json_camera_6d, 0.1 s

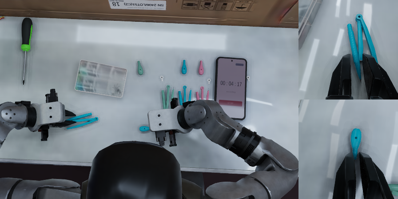R 14 72 890, -64 23 73, -13 -97 20, 6. L -197 50 895, 71 7 70, 9 98 -19, 13. Camera 900, 0 -18 -98
{"right": {"position": [0.014, 0.072, 0.890], "rotation": [-0.754, -0.032, -0.656, -0.129, -0.972, 0.196], "gripper": 0.006}, "left": {"position": [-0.197, 0.050, 0.895], "rotation": [0.697, -0.194, -0.690, 0.087, 0.978, -0.188], "gripper": 0.013}}

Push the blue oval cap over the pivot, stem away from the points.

{"right": {"position": [0.002, 0.064, 0.873], "rotation": [-0.766, -0.027, -0.642, -0.117, -0.976, 0.181], "gripper": 0.000}, "left": {"position": [-0.197, 0.050, 0.895], "rotation": [0.697, -0.194, -0.690, 0.087, 0.978, -0.188], "gripper": 0.000}}
